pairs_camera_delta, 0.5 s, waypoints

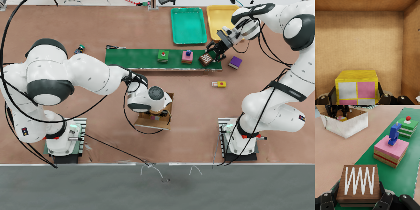R 328 -304 1196, -72 57 40, -50 -82 28, 67. L -13 64 1130, -1 33 95, 99 14 -3, 67. Camera 1124, 1 -33 -95

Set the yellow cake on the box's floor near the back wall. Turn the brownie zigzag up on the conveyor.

R: position x=-1 y=-1 z=+2 rotation rx=+0.0 ry=-0.2 rz=-0.1 grip=-15 | L: position x=+4 y=+0 z=+0 rotation rx=-0.2 ry=+0.1 rz=-0.2 grip=-15
